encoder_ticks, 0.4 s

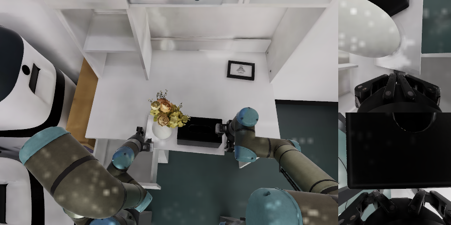R joints 87 -77 130 -143 -87 90, 432 -178 7, 0 7 -100, 100 -4 0, 88. L joints 53 -70 157 -208 -73 -118, 433 249 16, 57 -6 -82, -82 3 -57, 1. Camera 121 41 1057, 39 7 -92, 7 -100 -5
3034,1172,3532,418,1062,3070,88,2655,1248,3833,-320,1217,704,1

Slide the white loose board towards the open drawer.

3037,1165,3538,419,1062,3045,88,2601,1225,3878,-322,1252,632,1
